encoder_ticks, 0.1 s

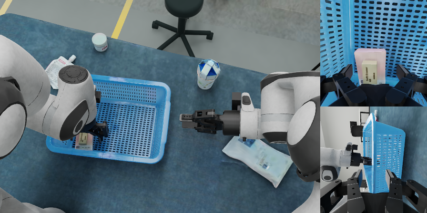R joints -25 30 18 -136 68 105 -117, 397 -62 115, -13 97 -19, 3 -19 -98, 44. L joints -18 6 14 -165 4 161 -64, 298 239 28, -17 6 -98, 20 -98 -9, 82. Camera 18 -76 1033, 40 10 -91, 24 -97 0
1767,2386,2251,495,2827,3238,711,44,1847,2121,2206,169,2088,3883,1318,82

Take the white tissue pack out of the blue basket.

1767,2386,2251,495,2827,3238,711,44,1848,2124,2202,176,2092,3873,1303,42
